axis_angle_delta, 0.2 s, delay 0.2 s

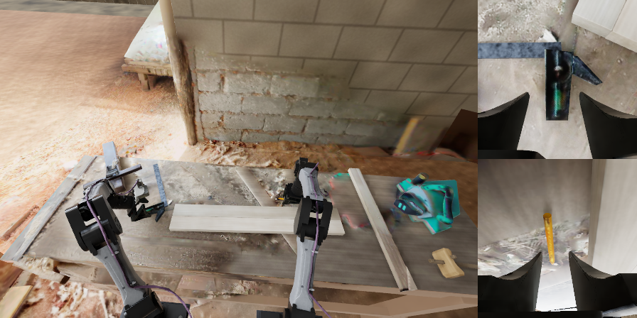R 493 -249 13, -2 1 -100, -99 14 2, 39. L 384 394 29, 38 -67 -64, -88 -48 -2, 74. Camera -48 -34 894, 67 3 -75, 7 -100 3

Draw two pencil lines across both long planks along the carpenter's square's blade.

right gripper: 4.0
left position: -0.2 -0.1 -1.8; rotation: -0.91 0.42 -0.05 0.8; gripper: 7.4
